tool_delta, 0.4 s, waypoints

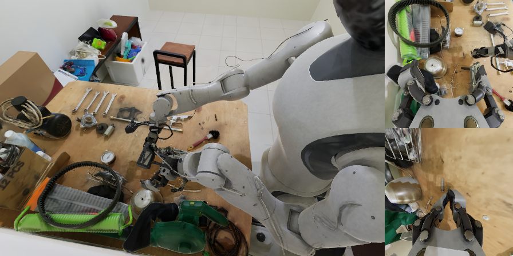R -213 773 411, -38 79 -48, 3 53 85, 4. L -141 584 241, -80 56 20, 24 -1 97, 120. Camera 812, 0 82 57, 100 0 0

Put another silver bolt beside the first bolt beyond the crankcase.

R498488520501500500496 L499500500500500501501
